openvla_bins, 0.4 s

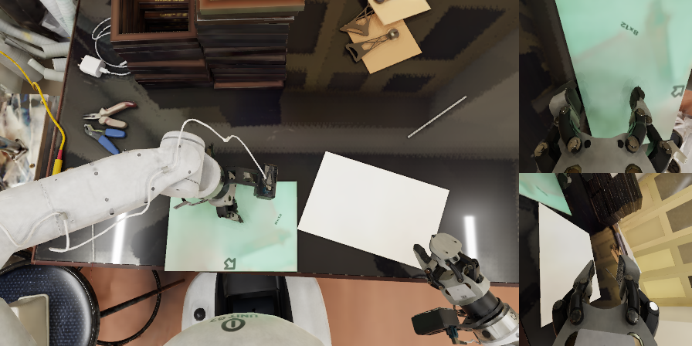R 315 135 612, -59 -76 28, 35 -55 -76, 40. L -44 63 764, 38 31 87, -9 95 -30, 85. Camera 775, 0 -19 -98

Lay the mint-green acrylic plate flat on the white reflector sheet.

101 152 140 148 135 108 86 127 141 125 128 128 128 180
